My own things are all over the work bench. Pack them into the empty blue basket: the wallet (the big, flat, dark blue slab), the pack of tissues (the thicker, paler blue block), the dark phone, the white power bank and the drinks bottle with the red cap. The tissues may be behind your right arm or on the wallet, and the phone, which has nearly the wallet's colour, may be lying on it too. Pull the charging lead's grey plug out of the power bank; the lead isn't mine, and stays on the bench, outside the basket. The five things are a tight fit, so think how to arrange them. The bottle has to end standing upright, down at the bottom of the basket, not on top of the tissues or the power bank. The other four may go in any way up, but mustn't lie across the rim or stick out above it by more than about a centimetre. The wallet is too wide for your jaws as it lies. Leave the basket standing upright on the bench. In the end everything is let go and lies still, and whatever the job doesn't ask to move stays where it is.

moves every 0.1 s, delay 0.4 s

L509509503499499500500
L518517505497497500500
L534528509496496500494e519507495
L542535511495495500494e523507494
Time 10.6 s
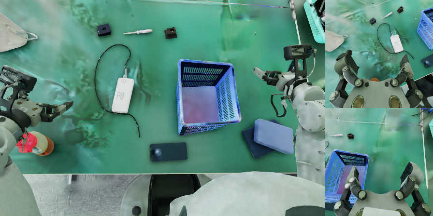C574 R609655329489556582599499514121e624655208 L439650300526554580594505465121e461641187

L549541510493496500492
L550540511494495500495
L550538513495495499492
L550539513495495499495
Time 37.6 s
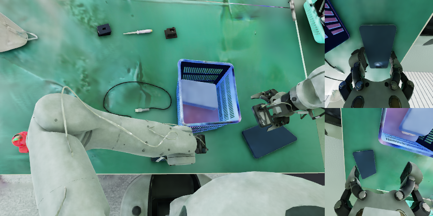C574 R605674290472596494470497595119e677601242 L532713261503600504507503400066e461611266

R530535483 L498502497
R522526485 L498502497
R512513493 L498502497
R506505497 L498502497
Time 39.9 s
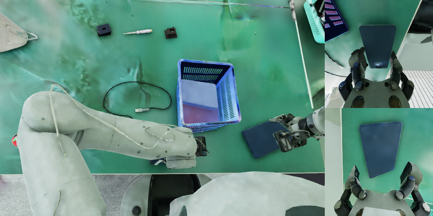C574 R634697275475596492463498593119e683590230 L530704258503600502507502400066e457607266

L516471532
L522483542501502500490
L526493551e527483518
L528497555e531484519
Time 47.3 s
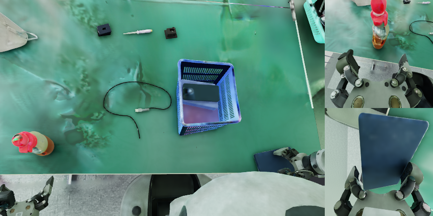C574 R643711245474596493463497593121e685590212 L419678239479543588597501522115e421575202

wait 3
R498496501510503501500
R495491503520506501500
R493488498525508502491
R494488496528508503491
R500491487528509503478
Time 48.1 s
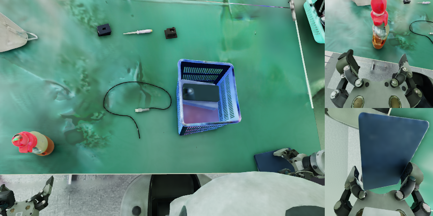C574 R644712245475597495464495593121e685589210 L419678239479543588597501522115e421575202

R504493483527509503482e496492485
R506498482524508502474e501504504
R505502482522506501482
R501505490521505502473
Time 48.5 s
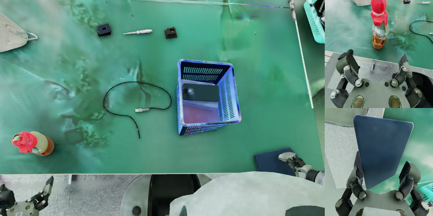C574 R642709243474590534473459587109e683586194 L419678239479543588597501522115e421575202

R500506496521504502481
R500504508518504501482
R500504512513505501490
R498499521508503501495
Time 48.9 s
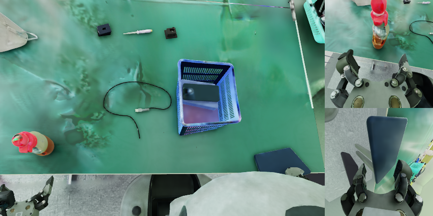C574 R645709234477572566483431570078e681588190 L419678239479543588597501522115e421575202

R497498523504502501500
R498494517503500501472e496502494
R500492507503500501472e495498491
R502493500502501500460
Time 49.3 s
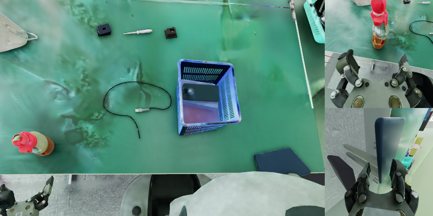C574 R644712233479558579486419556057e676598180 L419678239479543588597501522115e421575202

R501493499502500500469
R500494503502500501481
R500496504502500501485
R500497505502500500485
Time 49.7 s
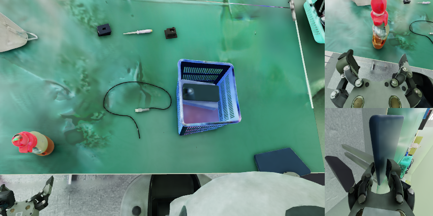C574 R644712236480557580487418555026e674599177 L419678239479543588597501522115e421575202

R500497505501500500485
R500497505
R500497506
R500498505
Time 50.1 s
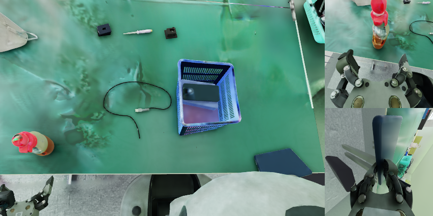C574 R644711235480556580487417555016e674598177 L419678239479543588597501522115e421575202

R500498505
R500498504
R500499503
hold
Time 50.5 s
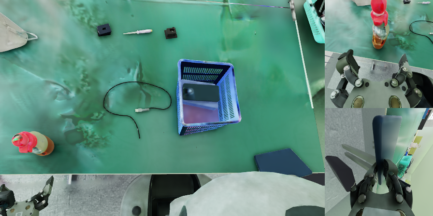C574 R644711235480556580487417555016e674598177 L419678239479543588597501522115e421575202

hold
hold
hold
R499486503503500501490
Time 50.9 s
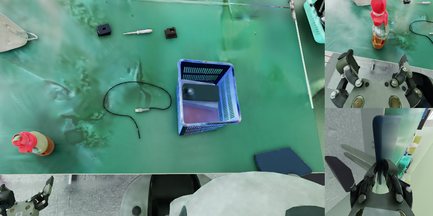C574 R644710236480556581487417554016e674598177 L419678239479543588597501522115e421575202

R498472507506500501490
R496462514508499502487
R495458519510499503490e498480493
R493456532512500503492e496485490
R494454542513501502493
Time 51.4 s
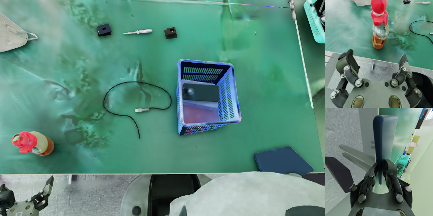C574 R644708237480554582488416553014e675597177 L419678239479543588597501522115e421575202

R490454550512500502493
R488456551511499502493
R486459552509497501493e503499505
R484463554506495499493e505500510
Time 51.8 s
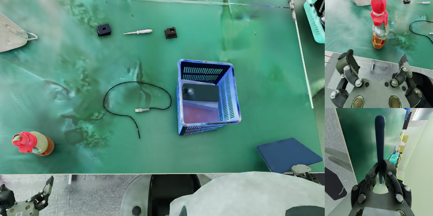C574 R642690248478539589491408538008e675590176 L419678239479543588597501522115e421575202

R481466557503494497493
R477470559500492496493
R475472561498491495493
R474472562498490494493e515501545
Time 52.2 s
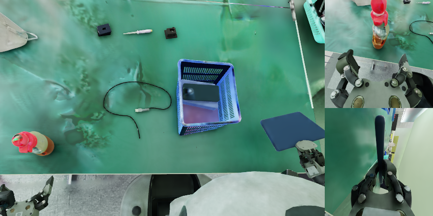C574 R638675269476527593492404526008e677589179 L419678239479543588597501522115e421575202

R471473558497488493493e513500547
R468478552494485491493
R469481540493483489493
R472483533492482487493
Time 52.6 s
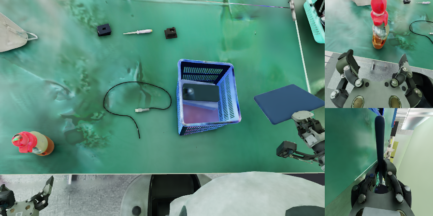C574 R631665292469533589483406529008e681589190 L419678239479543588597501522115e421575202

R472488522490480485493
R471488517490478484493
R470492510488476483493
R469494507487474481493
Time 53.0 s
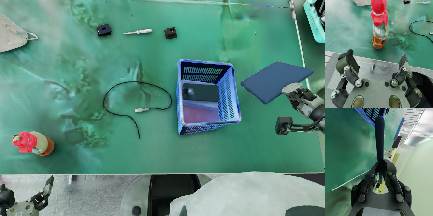C574 R619659310457549576463414535008e685589207 L419678239479543588597501522115e421575202

R468494506486473480493
R467494505486473480493
R467495505486473480493e461476572
R467497504486473479493e448472571
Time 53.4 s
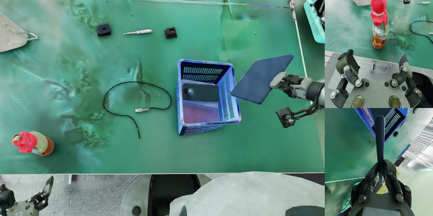C574 R609657313451573547433434533008e683587227 L419678239479543588597501522115e421575202

R471498505489478483493
R478499504491482486493
R490500503496491492493
R496499504500498497493
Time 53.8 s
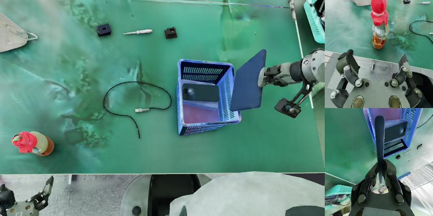C574 R597655313464593510408463514008e672578253 L419678239479543588597501522115e421575202

R501500502
R501500502
R501500502
hold
